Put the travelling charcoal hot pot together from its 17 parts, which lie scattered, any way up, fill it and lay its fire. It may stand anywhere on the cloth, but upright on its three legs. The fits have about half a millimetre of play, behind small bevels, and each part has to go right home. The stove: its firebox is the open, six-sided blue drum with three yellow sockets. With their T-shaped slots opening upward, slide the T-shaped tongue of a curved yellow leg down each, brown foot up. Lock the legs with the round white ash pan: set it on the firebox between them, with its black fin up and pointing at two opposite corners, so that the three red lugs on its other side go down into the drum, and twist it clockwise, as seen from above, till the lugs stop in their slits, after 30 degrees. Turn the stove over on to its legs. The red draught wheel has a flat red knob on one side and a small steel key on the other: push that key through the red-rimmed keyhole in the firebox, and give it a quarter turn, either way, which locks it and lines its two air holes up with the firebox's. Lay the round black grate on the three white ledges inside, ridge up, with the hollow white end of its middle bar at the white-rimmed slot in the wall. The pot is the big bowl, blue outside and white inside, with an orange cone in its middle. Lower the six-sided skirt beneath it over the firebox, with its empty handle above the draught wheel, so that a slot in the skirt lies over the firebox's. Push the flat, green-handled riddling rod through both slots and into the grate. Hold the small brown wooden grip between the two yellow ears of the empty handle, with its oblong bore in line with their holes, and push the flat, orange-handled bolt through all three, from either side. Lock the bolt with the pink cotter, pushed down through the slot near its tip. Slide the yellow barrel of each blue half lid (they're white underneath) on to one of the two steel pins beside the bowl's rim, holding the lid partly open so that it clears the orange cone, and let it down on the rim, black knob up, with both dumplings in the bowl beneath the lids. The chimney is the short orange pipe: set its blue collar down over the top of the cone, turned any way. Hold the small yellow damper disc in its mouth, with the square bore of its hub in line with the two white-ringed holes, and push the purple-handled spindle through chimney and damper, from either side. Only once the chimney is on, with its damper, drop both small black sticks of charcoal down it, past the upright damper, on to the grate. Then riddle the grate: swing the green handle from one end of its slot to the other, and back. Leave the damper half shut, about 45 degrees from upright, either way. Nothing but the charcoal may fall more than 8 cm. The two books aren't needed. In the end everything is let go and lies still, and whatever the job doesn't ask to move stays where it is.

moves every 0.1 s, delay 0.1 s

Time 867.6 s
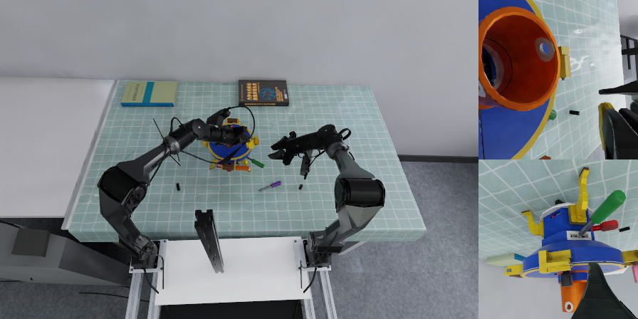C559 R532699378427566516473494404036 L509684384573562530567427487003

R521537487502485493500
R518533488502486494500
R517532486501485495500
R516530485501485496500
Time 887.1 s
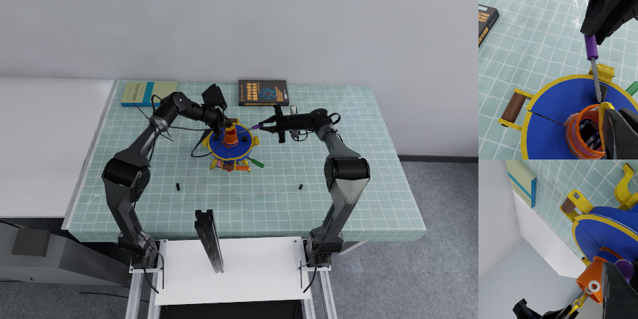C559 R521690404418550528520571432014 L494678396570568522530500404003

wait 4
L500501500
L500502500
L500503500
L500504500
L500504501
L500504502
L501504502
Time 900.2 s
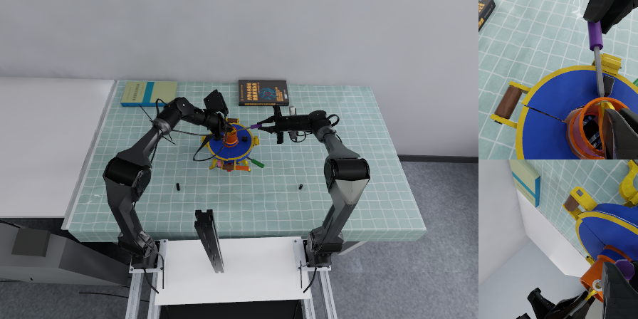C559 R520690404417547529517571432014 L494685396568570521530500404003

R497500499
R498500499
hold
hold
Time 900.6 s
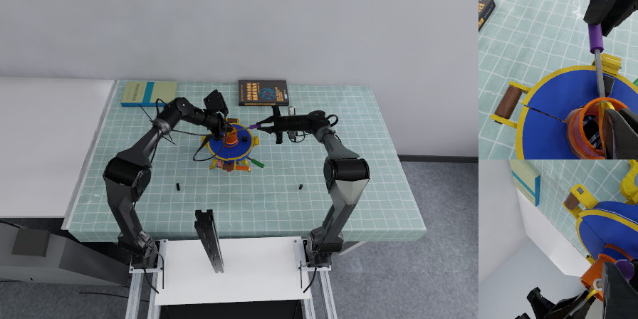C559 R519689404417547529517571432014 L494685396568570521530500404003

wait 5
L499501500500499499500
hold
L499502500501499498500
L499501500501499497500
L500499501501499497500
L500497501
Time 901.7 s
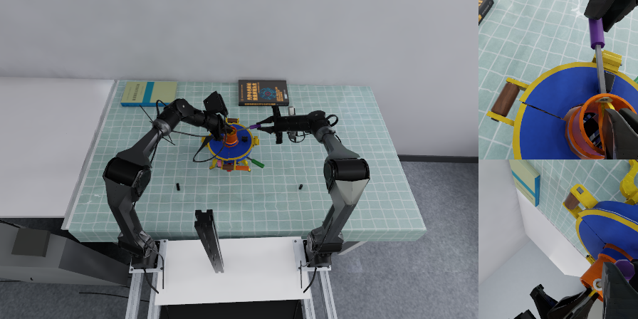C559 R519689404417547529517571432014 L494686395569570521530499405003

L500496500
L500496500
L500496500
L500496500
L500496500
L500496500
L500496501
L500496501
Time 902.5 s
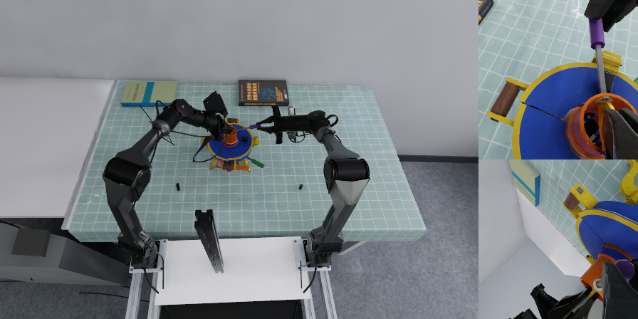C559 R519689404417547529517571432014 L494686395569569521530499405003

L500496500
L500496500
L500497500
L500497500
L500497500
L500497500
L501497500
L500497501
L500498501
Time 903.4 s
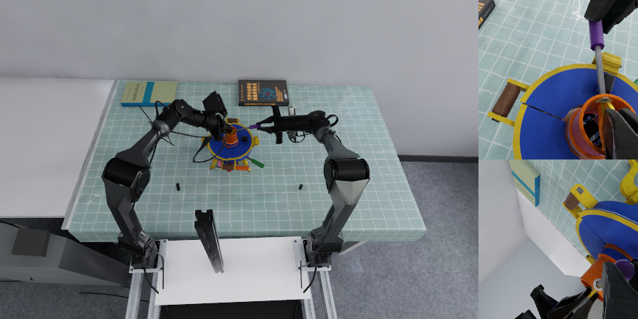C559 R519689404417547529517571432014 L494686395570568522530499405003

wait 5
R499500500
hold
R498500500500499501500
R498500500
R497500499
R496500499
R495500499
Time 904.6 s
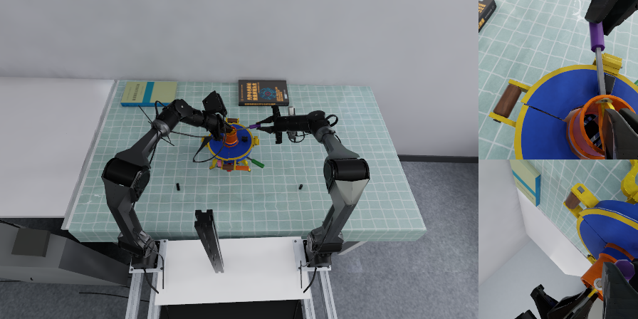C559 R518689404417547529516571432014 L494686396570568522531499405003

R495501498
R495500499
R495500499
R496500499
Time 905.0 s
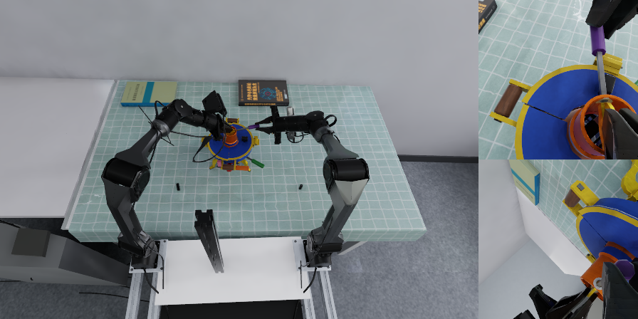C559 R517689403417547529517571432014 L493685396570568522531499405003

R497500499
R498500499
hold
hold
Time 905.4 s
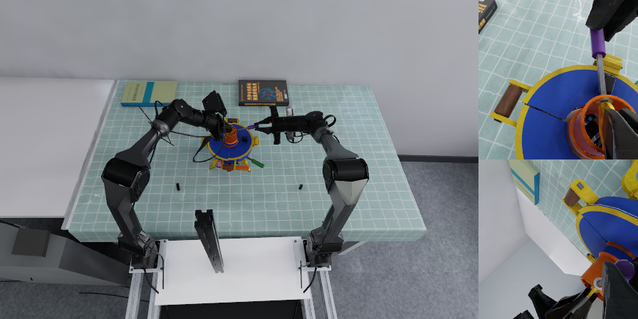C559 R517690403417547529516571432014 L493685396570568522531499405003

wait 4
R498499500
R498499499
R497500499
R497500500500499500500
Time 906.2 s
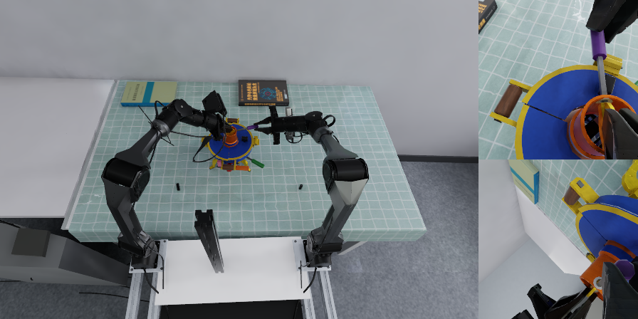C559 R516690403416547528517571432014 L493685396570568522531499405003

R497499500
R498499500
R498499500
hold
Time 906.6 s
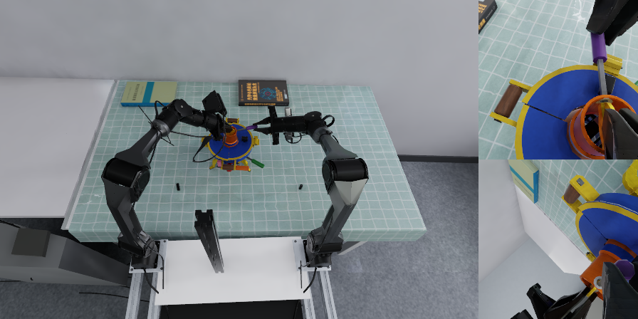C559 R515690403416547528517571432014 L493685396570568522531499405003

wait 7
R499500500
hold
R498500499
R497500499
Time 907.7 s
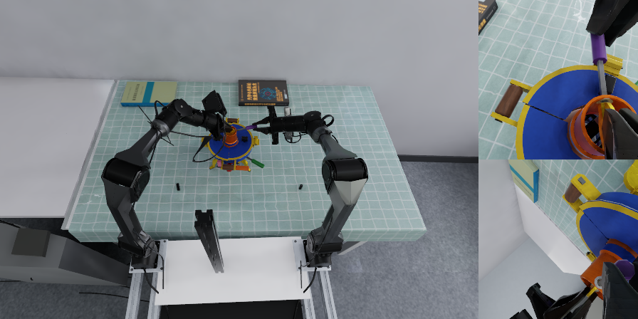C559 R515689403416547528517571432014 L493685396570568522531499405003

R495500498
R495500498
R495500498
R495500499
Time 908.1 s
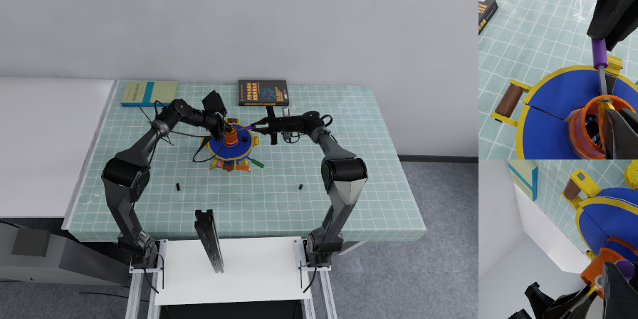C559 R513689402416547527518571432014 L493685396570568522531499405003

R495500499
R496500499
R496500499
R495500498
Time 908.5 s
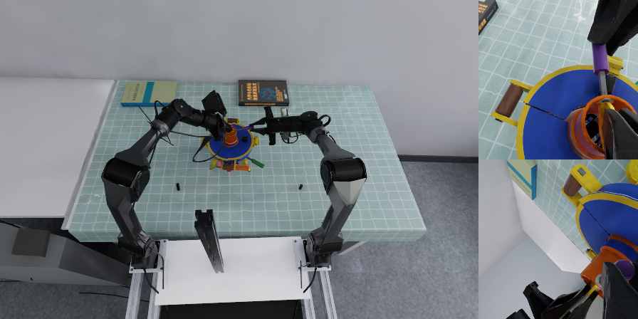C559 R512690402416547527518571432014 L493685396570568523531500405003

R494500498
R493501497
R493501497
R493501497
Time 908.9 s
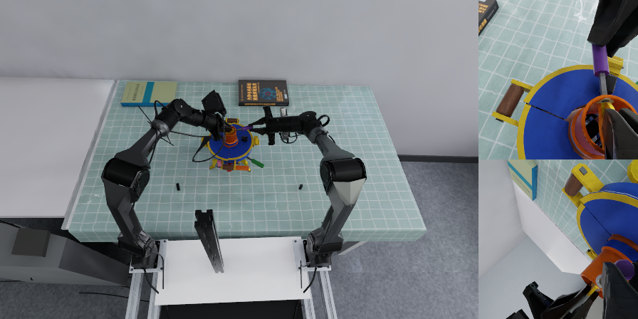C559 R511689402416547527518572433014 L493685396570568523531500405003

R494501497
R495501497499500501500
R497501498
R498501498
